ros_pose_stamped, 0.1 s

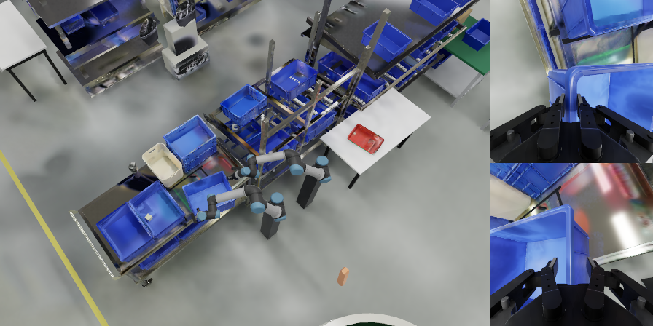R 431 509 754, 43 33 -84, -29 -83 -47, 47. L 342 938 734, 40 -10 -91, 87 -26 41, 17. Camera -705 1328 3835, 34 -30 -89, -65 -76 1
right_pose: {position: {x: 0.4306, y: 0.5094, z: 0.7545}, orientation: {x: -0.940, y: 0.194, z: -0.182, w: 0.212}}
right_gripper: {position: 0.0467}
left_pose: {position: {x: 0.3416, y: 0.9379, z: 0.7341}, orientation: {x: 0.783, y: 0.586, z: 0.131, w: 0.163}}
left_gripper: {position: 0.0174}

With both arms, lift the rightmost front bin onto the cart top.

right_pose: {position: {x: 0.4234, y: 0.5084, z: 0.7602}, orientation: {x: -0.941, y: 0.192, z: -0.182, w: 0.211}}
right_gripper: {position: 0.0464}
left_pose: {position: {x: 0.3417, y: 0.9380, z: 0.7343}, orientation: {x: 0.783, y: 0.586, z: 0.130, w: 0.163}}
left_gripper: {position: 0.0002}
